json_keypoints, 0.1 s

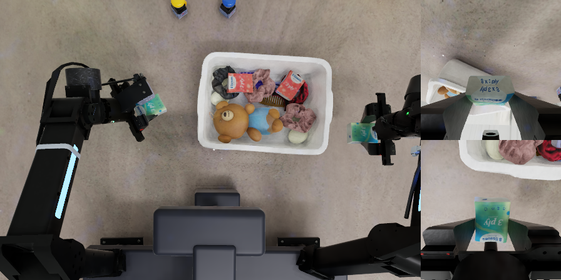R 342 -397 142, -11 2 -99, 99 0 -11, 49. L 403 165 141, 17 -58 -80, 87 48 -16, 49. Camera 304 16 853, 2 -1 -100, 1 -100 2
{"right": {"points": [354.6, -400.2, 261.4, 307.5, -397.6, 145.8, 376.5, -397.4, 138.5]}, "left": {"points": [382.9, 234.1, 236.9, 433.3, 181.4, 135.5, 373.5, 148.6, 146.3]}}

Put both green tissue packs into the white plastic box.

{"right": {"points": [372.7, -356.7, 270.8, 339.8, -354.0, 153.4, 382.5, -355.4, 149.3]}, "left": {"points": [409.9, 167.6, 243.6, 438.8, 97.9, 147.9, 397.9, 85.6, 154.2]}}
